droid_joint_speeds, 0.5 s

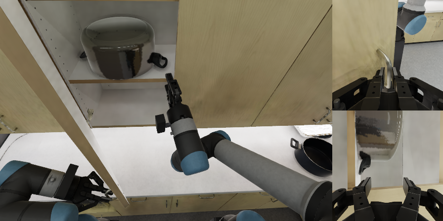R joints -154 -97 131 -230 -102 -97, 391 -7 711, 94 23 26, -27 -1 96, 55. L joints -184 -152 147 -83 -146 93, 104 214 440, -8 -83 -56, -100 10 0, 14. Camera -61 19 1074, 67 -3 -75, -2 -100 2

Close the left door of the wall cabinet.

[-0.22, -0.15, 0.10, 0.04, 0.19, 0.06, 0.12, -0.07, -0.02, 0.09, -0.24, -0.08, -0.20, 0.84]
